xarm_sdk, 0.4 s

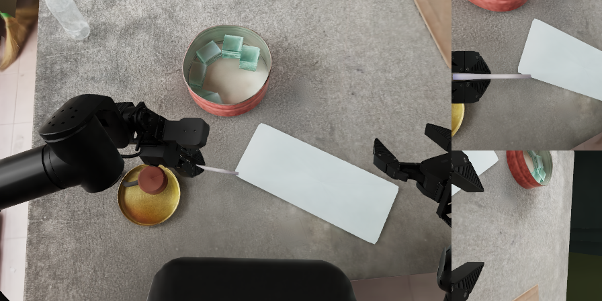R 372 -336 157, 77 23 -60, 28 -96 -1, 108. L 314 90 89, -6 -36 -93, -99 16 1, 9. Camera 143 1 854, 26 3 -96, 1 -100 -3
right.set_servo_cartesian([372.5, -335.6, 157.1, -179.2, -53.3, 15.7])
right.set_gripper_position(850)
left.set_servo_cartesian([314.4, 90.0, 88.8, 179.6, -21.4, -99.3])
left.set_gripper_position(74)

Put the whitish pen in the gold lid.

left.set_servo_cartesian([266.5, 197.7, 77.5, 180.1, -19.9, -91.5])
left.set_gripper_position(4)
